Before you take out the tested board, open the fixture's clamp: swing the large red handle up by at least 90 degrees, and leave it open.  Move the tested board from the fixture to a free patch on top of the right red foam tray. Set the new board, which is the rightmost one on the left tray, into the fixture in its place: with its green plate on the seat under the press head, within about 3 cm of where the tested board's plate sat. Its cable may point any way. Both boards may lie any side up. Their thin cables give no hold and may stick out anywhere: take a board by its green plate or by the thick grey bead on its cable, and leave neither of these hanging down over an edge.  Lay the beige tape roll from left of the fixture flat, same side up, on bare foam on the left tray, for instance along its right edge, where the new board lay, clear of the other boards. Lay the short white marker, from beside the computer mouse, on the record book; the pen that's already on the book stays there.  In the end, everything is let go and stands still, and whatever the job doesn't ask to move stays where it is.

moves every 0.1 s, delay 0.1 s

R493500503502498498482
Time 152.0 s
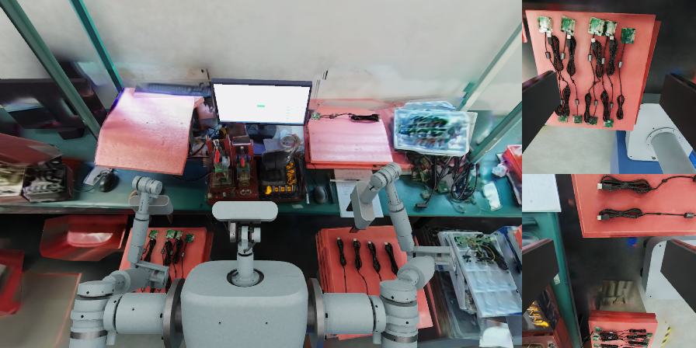C557 R591787377497600500498500400088e636767332 L384814391498600499600502500087e380791325

R485498506504496497482 L502499501
R468497512508490494494 L502499501
R454496517512486490500 L502499501
R442495519515483488500
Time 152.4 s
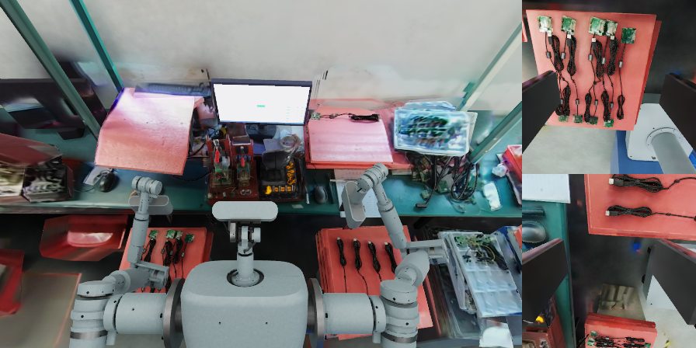C557 R579787381507599510511510401071e628766338 L385814391498600499600502500087e380791325

R436495520516481488500
R436494522516481487500e459481534
R435493521515480488500e457478533
R436493522516480487500
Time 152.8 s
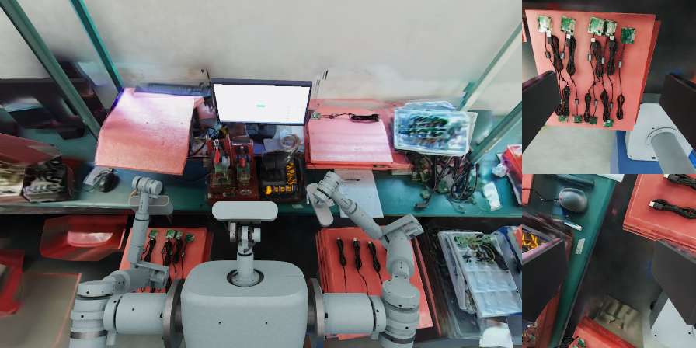C557 R552786391518591536542526413071e610761351 L385814391498600499600502500087e380791325

R435493521516481488500
R435492521516481488500
R435492521516481487500
R434494519516481487500
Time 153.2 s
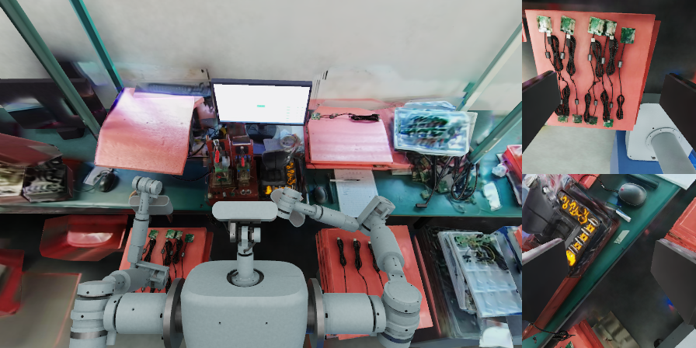C557 R525784400521576562570532436071e591753360 L385814391498600499600502500087e380791325

R435494520516481488500
R436494521515481488500e459479508
R436494520516481487500
R436493519516481487500
